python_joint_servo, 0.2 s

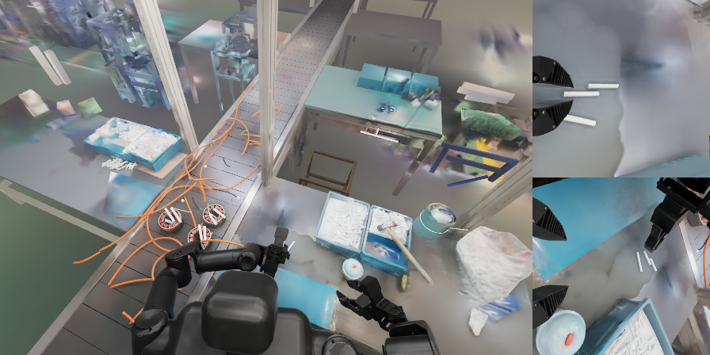R joints 76 -29 -72 -155 -44 37 46, 225 -336 155, 54 45 -71, 64 -77 0, 51. L joints 125 163 100 -106 102 23 82, 427 -102 40, 61 -17 -77, -28 -96 -1, 14. Camera -53 -64 1149, 62 4 -78, 7 -100 0
right.servo_j([1.325, -0.515, -1.256, -2.711, -0.769, 0.653, 0.812])
right.gripper.move(0.051)
left.servo_j([2.188, 2.850, 1.740, -1.852, 1.786, 0.394, 1.429])
left.gripper.move(0.014)

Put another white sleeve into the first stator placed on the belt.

right.gripper.move(0.052)
left.servo_j([2.187, 2.853, 1.741, -1.846, 1.786, 0.391, 1.429])
